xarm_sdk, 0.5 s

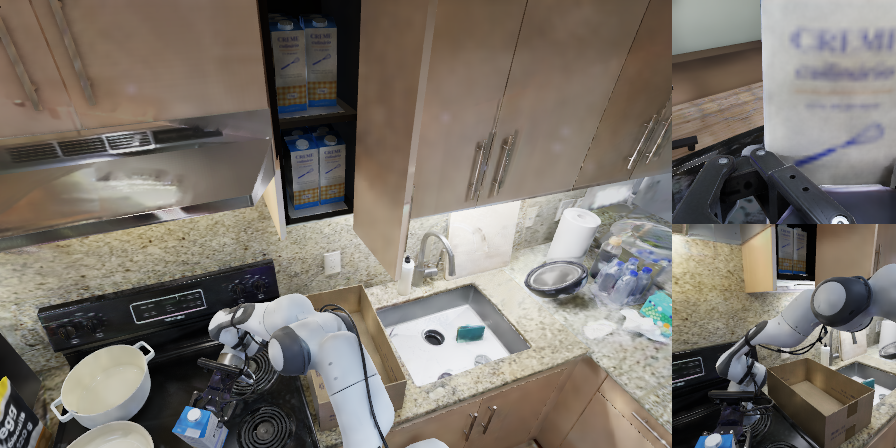R 342 442 107, -90 39 -21, 39 92 1, 67. Camera -253 157 1198, 81 -15 -57, -18 -98 -1
arm.set_servo_cartesian([341.6, 441.8, 107.4, 177.0, -77.8, 159.9])
arm.set_gripper_position(668)

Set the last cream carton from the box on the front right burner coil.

arm.set_servo_cartesian([378.0, 426.7, 115.8, 176.6, -77.3, 159.7])
arm.set_gripper_position(846)
